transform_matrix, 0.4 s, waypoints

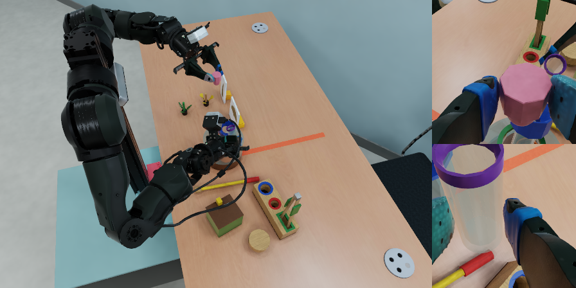R 310 -83 207, 70 52 -49, 72 -54 45, 26. L 293 57 334, 48 -84 -26, -87 -50 0, 26. Camera 122 -561 922, 15 55 -82, 96 -27 0
right matrix: 0.029 0.716 0.697 0.310 0.663 -0.536 0.523 -0.083 0.748 0.447 -0.491 0.207; gripper: 0.026
left matrix: 0.131 -0.865 0.483 0.293 -0.225 -0.501 -0.836 0.057 0.965 0.001 -0.261 0.334; gripper: 0.026

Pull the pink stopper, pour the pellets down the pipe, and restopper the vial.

right matrix: 0.133 0.717 0.685 0.306 0.483 -0.650 0.587 -0.093 0.865 0.253 -0.433 0.204; gripper: 0.000
left matrix: 0.139 -0.862 0.487 0.294 -0.217 -0.507 -0.834 0.015 0.966 0.010 -0.258 0.322; gripper: 0.000
